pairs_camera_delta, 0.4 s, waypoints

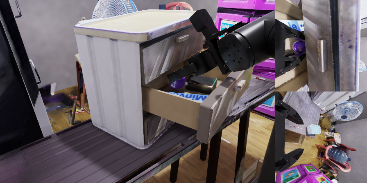R 642 -275 958, -60 32 74, 63 -39 68, 94. L 123 -52 664, -53 26 81, 72 -37 59, 51. Camera 444, -7 -89 -46

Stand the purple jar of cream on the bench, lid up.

L: position x=+20 y=-7 z=-50 rotation rx=+0.2 ry=+19.3 rz=+10.4 grip=-17
